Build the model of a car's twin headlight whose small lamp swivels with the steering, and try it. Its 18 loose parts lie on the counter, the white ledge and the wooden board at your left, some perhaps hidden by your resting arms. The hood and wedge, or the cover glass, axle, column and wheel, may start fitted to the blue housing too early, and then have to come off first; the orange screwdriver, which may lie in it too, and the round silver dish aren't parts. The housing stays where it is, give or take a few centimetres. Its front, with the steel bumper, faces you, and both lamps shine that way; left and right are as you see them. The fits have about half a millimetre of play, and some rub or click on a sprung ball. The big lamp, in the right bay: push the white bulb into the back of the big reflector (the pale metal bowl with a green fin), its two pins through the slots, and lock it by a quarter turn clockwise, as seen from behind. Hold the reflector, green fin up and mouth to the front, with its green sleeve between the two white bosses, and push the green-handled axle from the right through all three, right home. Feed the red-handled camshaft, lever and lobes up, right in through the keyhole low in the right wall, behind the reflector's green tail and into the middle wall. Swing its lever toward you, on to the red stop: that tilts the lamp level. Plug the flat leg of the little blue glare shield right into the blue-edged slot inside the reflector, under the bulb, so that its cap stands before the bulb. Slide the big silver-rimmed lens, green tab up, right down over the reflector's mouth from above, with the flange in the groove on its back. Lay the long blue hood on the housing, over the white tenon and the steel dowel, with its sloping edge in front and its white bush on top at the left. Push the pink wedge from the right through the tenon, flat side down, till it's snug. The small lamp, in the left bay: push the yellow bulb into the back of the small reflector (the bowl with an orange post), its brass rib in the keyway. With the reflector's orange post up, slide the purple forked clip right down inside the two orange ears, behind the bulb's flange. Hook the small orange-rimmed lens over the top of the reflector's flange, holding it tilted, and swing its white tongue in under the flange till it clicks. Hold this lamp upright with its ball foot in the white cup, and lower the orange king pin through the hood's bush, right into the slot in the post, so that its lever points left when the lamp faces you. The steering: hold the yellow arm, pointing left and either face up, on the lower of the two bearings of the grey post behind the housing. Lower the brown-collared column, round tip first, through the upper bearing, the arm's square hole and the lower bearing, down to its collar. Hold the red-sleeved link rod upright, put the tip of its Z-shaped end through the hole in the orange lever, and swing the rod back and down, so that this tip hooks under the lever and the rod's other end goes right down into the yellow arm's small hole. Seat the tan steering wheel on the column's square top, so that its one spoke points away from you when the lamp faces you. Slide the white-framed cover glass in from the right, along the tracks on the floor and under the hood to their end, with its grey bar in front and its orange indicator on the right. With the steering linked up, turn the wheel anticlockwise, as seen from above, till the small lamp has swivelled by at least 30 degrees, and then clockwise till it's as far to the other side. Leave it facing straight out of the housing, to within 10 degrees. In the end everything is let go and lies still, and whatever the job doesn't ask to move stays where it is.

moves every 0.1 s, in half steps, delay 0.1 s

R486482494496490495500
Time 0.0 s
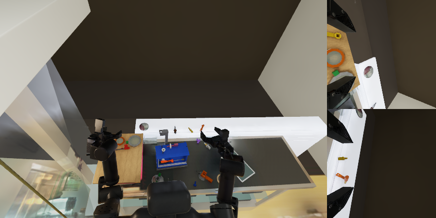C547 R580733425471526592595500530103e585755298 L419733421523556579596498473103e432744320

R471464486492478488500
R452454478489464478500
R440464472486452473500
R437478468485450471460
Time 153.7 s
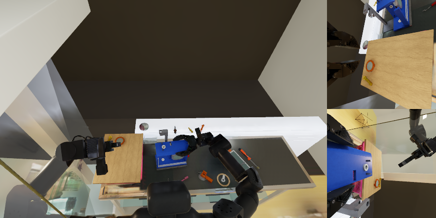C547 R517742390404526487486500599096e611720319 L431718381515581557402520497031e373683286

hold
R499500502500498500490
hold
R499502504
R501504502
R500504500
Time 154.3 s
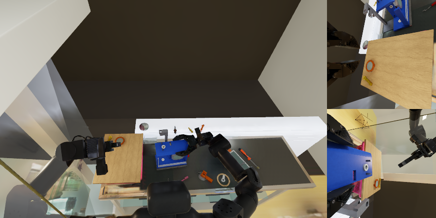C547 R517742390404525486485500599096e610721319 L431718381515581557402520497031e373683286

R500506500
R500512500
R500516500
R500514500
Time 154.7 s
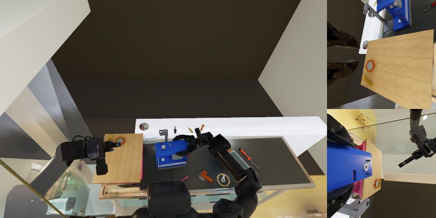C547 R517743390404525486486499599096e610721319 L431718381515581557402520497031e373683286

R500510500
R500508500
R499508498
R499508498
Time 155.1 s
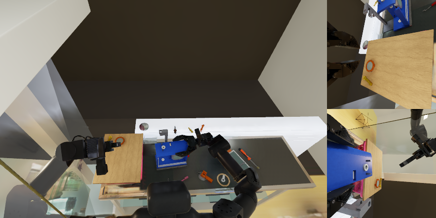C547 R517744390404525486486500599096e610721319 L431718381515581557402520497031e373683286

R500508500
R500508500
R499512498
R499516498
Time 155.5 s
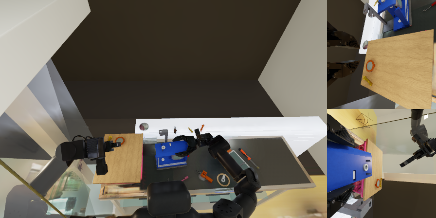C547 R517745390404525486486499599096e610722319 L431718381515581557402520497031e373683286

R500516500
R500520500
R500524500
R500526500
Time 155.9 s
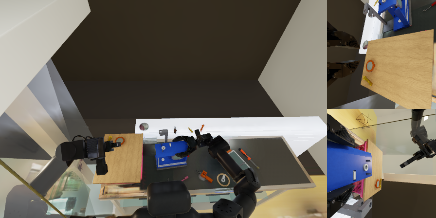C547 R517746390404525486485499599096e609723319 L431718381515581557402520497031e373683286

R500520500
R501508502
R500508500
R500508500
